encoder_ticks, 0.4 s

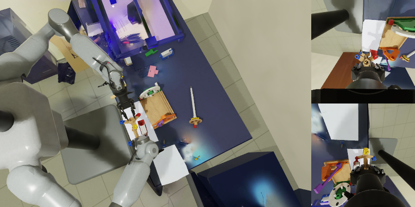R joints 26 32 -79 99 -149 30 57, 403 -172 118, -10 32 -94, -99 -5 9, 21. L joints -14 -48 60 -105 121 -39 -30, 409 -71 224, -2 -67 -74, 99 10 -12, 36. Camera 461 -308 1344, 9 23 -97, 93 -36 0
2343,2409,1149,3171,352,2390,2699,21,1889,1508,2728,858,3424,1607,1705,36

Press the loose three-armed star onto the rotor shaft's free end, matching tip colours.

2371,2414,1110,3172,375,2381,2682,0,1824,1480,2799,865,3398,1633,1719,0
